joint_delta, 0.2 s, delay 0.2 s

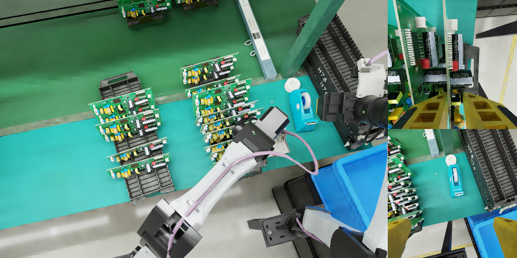R joints -26 76 98 -84 -6 -11, 251 -335 309, 46 -10 -88, -23 -97 0, 94. L joints -57 113 101 -68 4 30, 218 -123 134, 5 -18 -98, -100 -5 -4, 15. Camera 80 71 939, 30 -7 -95, -23 -97 0

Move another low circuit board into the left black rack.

L502496562472506500501
